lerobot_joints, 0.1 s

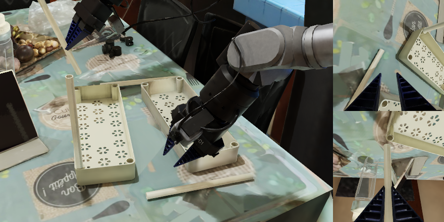R joints -58 -26 18 -63 -30 60 96, 652 -168 181, 61 12 -79, -27 96 -6, 14. L joints -58 70 -76 -103 42 40 -22, 468 231 92, 54 -12 -83, 52 -73 44, 32. Camera 653 883 655, -21 -81 -55, -97 24 3
{"right_j1.pos": -57.7, "right_j2.pos": -25.8, "right_j3.pos": 17.6, "right_j4.pos": -63.3, "right_j5.pos": -29.8, "right_j6.pos": 60.0, "right_j7.pos": 95.6, "right_grip.pos": 14, "left_j1.pos": -57.6, "left_j2.pos": 69.7, "left_j3.pos": -75.7, "left_j4.pos": -103.2, "left_j5.pos": 42.2, "left_j6.pos": 40.0, "left_j7.pos": -22.4, "left_grip.pos": 31}

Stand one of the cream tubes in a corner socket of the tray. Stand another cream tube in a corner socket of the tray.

{"right_j1.pos": -59.6, "right_j2.pos": -23.3, "right_j3.pos": 16.5, "right_j4.pos": -57.7, "right_j5.pos": -27.6, "right_j6.pos": 57.0, "right_j7.pos": 99.6, "right_grip.pos": 0, "left_j1.pos": -59.2, "left_j2.pos": 69.4, "left_j3.pos": -79.6, "left_j4.pos": -107.8, "left_j5.pos": 36.1, "left_j6.pos": 46.7, "left_j7.pos": -12.4, "left_grip.pos": 30}
